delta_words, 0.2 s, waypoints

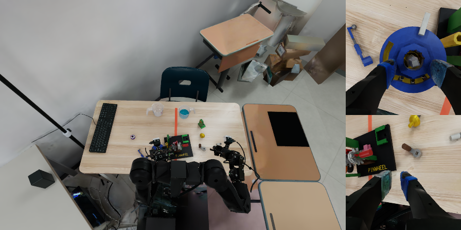R 279 1058 379, -32 75 58, 91 41 -3, 10. L -76 1158 397, -14 83 53, 96 0 27, 43. Camera 1268, 2 87 50, 100 -2 0

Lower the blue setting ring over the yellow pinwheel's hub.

R close 1 L left 2 tipaway 0 close 43
